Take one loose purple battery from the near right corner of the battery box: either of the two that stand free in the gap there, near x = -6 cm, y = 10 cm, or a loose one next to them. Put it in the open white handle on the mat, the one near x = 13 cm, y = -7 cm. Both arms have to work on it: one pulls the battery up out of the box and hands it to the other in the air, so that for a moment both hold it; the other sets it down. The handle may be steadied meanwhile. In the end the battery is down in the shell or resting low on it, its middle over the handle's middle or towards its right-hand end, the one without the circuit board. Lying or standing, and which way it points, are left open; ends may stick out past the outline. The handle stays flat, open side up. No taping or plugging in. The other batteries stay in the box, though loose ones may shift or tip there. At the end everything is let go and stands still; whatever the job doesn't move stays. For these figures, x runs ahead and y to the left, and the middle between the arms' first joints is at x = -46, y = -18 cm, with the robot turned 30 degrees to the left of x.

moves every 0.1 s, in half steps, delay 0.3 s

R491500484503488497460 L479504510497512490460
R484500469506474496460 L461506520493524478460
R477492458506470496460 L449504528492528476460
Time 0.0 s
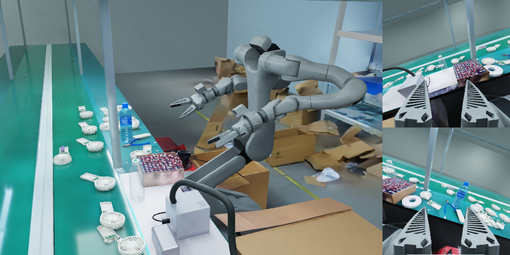C519 R476654751413538469457471585119e636615782 L523651627414539468479530593119e671587626

R476490455506470496469 L447502528489528477460e430538440
R476488455506470496479 L446498525489530479460
R475492457508470496500 L445494522489530479478
R477494458508470496500 L444498518487528478493
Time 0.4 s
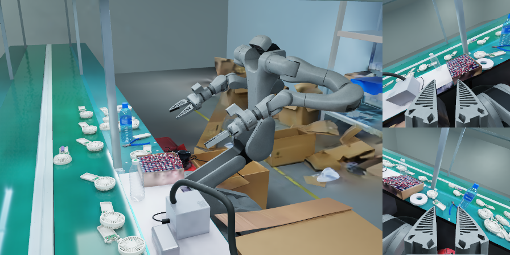C519 R474655745421544456442470575057e626626788 L516654631417552480498533594054e663589618

R477492458508470496500 L440494512484528479500
R479494458508470496500 L443496515486530480500e371398444
R479494458508470496500 L445498516486530480500
R479496458508470496500 L452508527489530477500
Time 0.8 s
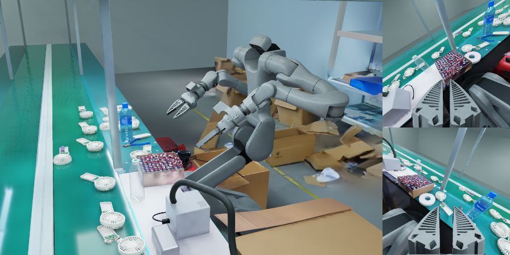C519 R471655736435550443425469559043e605639798 L507657638425566494524535590019e643588604

R478496460508470496500 L452510525489528477500
R482496462508470496500 L433490525487532476500e334586458
R485498460508470496500 L415484541485542471500e294552458
R485496458508470496500e391472541 L401482566483554466500e253500465
